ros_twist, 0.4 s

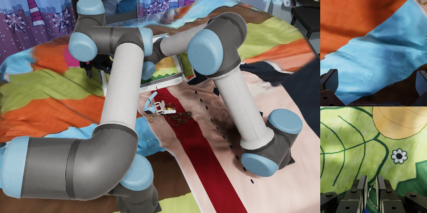R 592 79 83, 39 -40 -83, -85 -51 -15, 12. L 335 284 325, 1 1 -100, -64 -77 -2, 85. Camera -489 377 1104, 61 -23 -76, -35 -94 0

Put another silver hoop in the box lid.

right_twist: {linear: {x: -0.199, y: -0.045, z: 0.034}, angular: {x: -0.06, y: 0.14, z: 0.59}}
right_gripper: {position: 0.011}
left_twist: {linear: {x: 0.000, y: 0.000, z: 0.000}, angular: {x: 0.00, y: 0.00, z: 0.00}}
left_gripper: {position: 0.085}
